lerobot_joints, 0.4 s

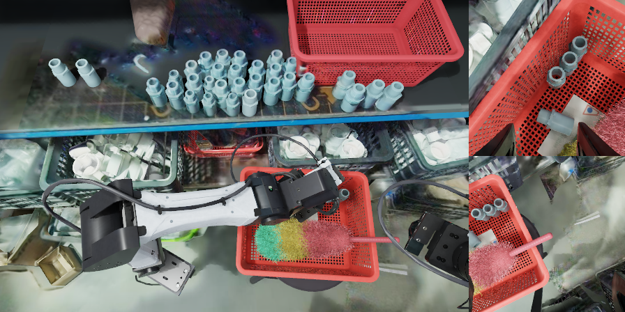R joints -12 77 98 -84 -6 -11, 276 -270 303, 48 0 -88, 0 -100 0, 98. L joints -47 92 67 -28 -14 -12, 319 -47 141, 59 -26 -77, -47 -88 -7, 44. Camera 46 10 800, 37 20 -91, 47 -88 0
{"right_j1.pos": -12.1, "right_j2.pos": 76.7, "right_j3.pos": 98.1, "right_j4.pos": -83.5, "right_j5.pos": -5.6, "right_j6.pos": -10.7, "right_grip.pos": 100, "left_j1.pos": -46.6, "left_j2.pos": 91.8, "left_j3.pos": 66.9, "left_j4.pos": -27.6, "left_j5.pos": -14.3, "left_j6.pos": -12.0, "left_grip.pos": 45}

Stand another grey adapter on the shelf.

{"right_j1.pos": -12.1, "right_j2.pos": 76.7, "right_j3.pos": 98.1, "right_j4.pos": -83.5, "right_j5.pos": -5.6, "right_j6.pos": -10.7, "right_grip.pos": 100, "left_j1.pos": -44.5, "left_j2.pos": 106.2, "left_j3.pos": 64.9, "left_j4.pos": -5.9, "left_j5.pos": -10.3, "left_j6.pos": -6.9, "left_grip.pos": 47}
